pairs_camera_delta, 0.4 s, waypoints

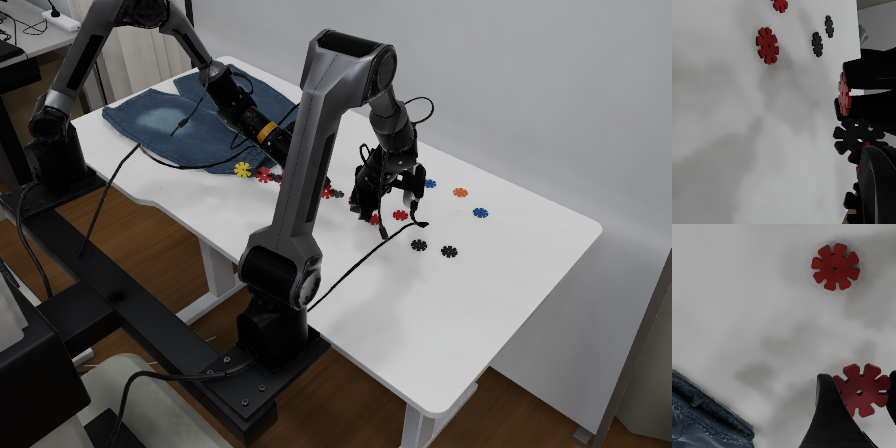R 45 -47 1146, -27 37 89, -16 89 -42, 31. L -28 -81 1148, 75 66 -3, 26 -34 -90, 1. Camera 794, 0 -76 -66

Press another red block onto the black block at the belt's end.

R: position x=+0 y=-6 z=-2 rotation rx=+1.0 ry=+0.2 rz=-0.1 grip=-31 | L: position x=+2 y=-1 z=+0 rotation rx=-0.4 ry=+0.2 rz=-0.2 grip=-1
